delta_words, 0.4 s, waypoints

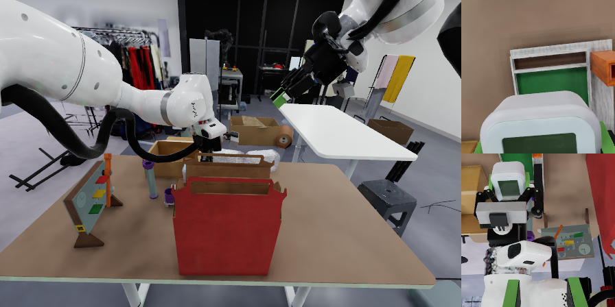R 133 127 534, -64 77 2, -3 0 -100, 40. L -53 428 604, 14 99 0, 0 0 -100, 74. Camera 532, 3 49 87, 100 -6 0

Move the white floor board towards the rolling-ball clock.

R right 0 tipaway 0 open 1 L left 1 down 9 near 3 tipaway 0 close 41
